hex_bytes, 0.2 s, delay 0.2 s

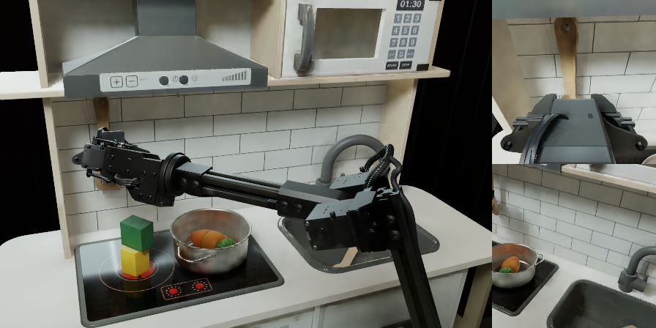R -185 260 619, -32 32 89, 94 2 33, 36. Camera 418, 1 39 92, 100 -4 0

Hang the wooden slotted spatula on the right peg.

81C80B8528017FD809457
